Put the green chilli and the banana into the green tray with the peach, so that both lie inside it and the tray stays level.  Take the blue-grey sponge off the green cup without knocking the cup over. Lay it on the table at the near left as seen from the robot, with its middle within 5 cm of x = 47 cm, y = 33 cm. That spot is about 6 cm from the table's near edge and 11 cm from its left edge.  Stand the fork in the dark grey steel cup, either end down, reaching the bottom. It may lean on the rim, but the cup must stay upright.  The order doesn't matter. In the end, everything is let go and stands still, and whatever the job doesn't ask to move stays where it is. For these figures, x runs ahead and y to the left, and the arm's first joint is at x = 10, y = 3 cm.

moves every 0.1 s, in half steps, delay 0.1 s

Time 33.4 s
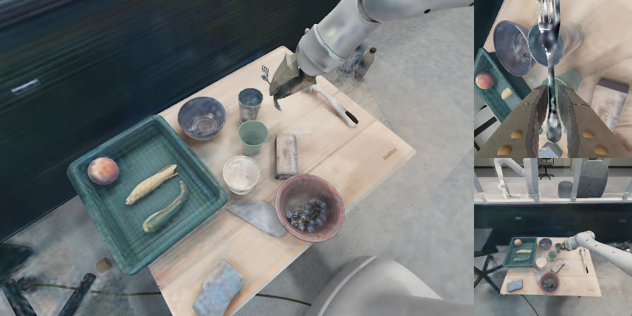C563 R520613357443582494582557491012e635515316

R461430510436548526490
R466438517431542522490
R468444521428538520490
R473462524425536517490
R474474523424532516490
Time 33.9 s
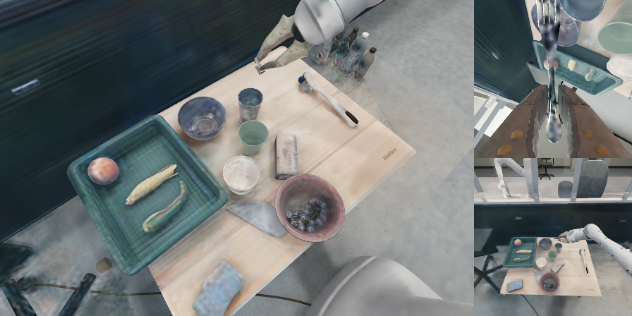C563 R510594359422558477553544428012e638525320

R479500527428524514490
R482518526433518511490
R485530516452510505490
R489532507470504502490
R493522502486502502490
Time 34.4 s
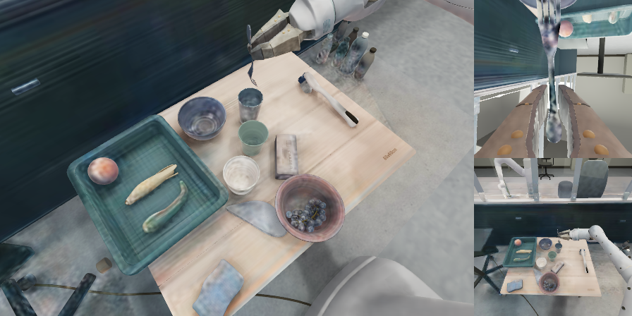C563 R506593364412534467536501407012e635541326

R496514499
R497506498
R497504498
R497504498
R497504498
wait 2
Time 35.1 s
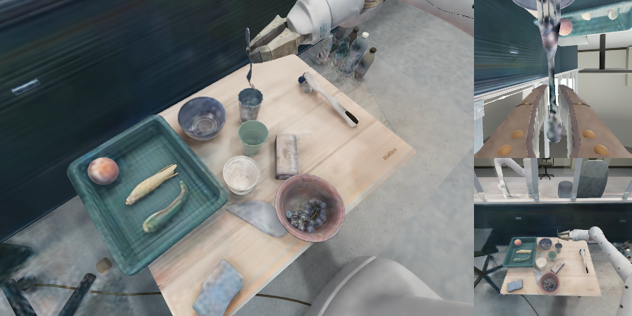C563 R505595364412532466535498406012e635544327

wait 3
R500514500
R500528500
R502560501
R503586500
R501600498
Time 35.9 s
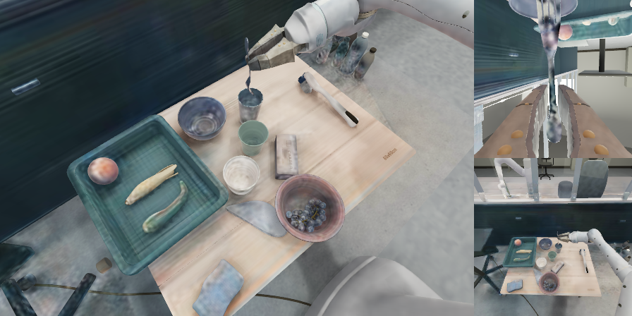C563 R505603364412532466535498407012e634548329

R500600500
R500584500
R502568501
R503548502
R502538501
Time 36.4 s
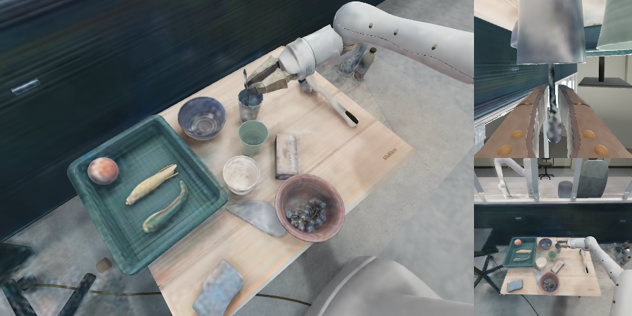C563 R505622364412532466535498407012e633560331

R502522501500500497534
R503510502500500497534
R503502502501500498525
R503502502501500498506
hold
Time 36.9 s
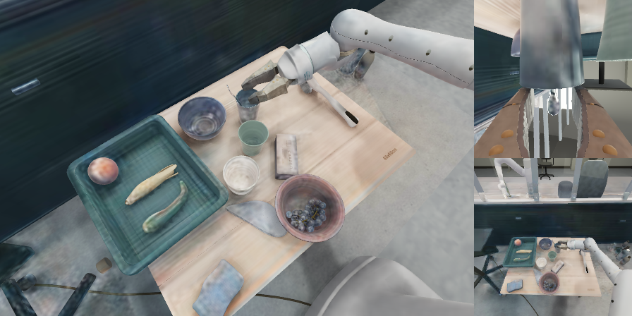C563 R505626364412532466535497407044e632562331

hold
hold
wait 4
R513494506
R527490511
R563476527499502502540
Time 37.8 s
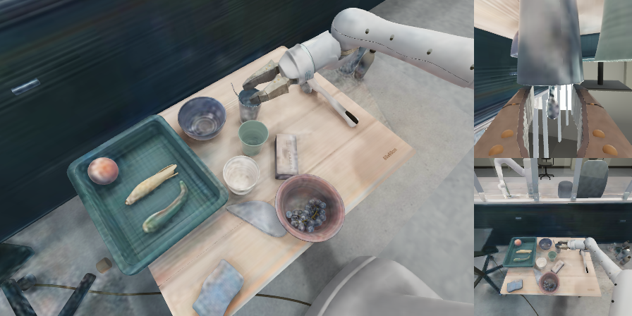C563 R506625364412533465536497407044e633561331

R593464538499502502540
R605456548502504501531
R604454547502504501512
R578464534
R550478524
